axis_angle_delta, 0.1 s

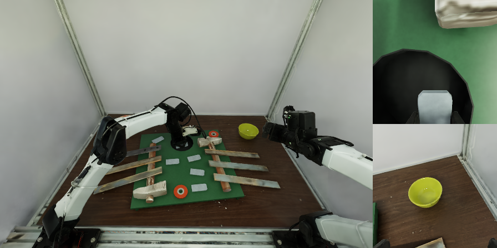R 349 -377 215, 87 -12 -48, -20 -97 -11, 88. L 414 26 58, 18 -24 -95, -97 -20 -14, 29. Camera -167 7 665, 77 0 -63, 1 -100 1

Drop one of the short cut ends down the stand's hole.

right position: 0.0 0.0 0.0
left position: 0.4 -0.2 1.1; rotation: -0.81 -0.58 -0.07 1.3; gripper: 1.2
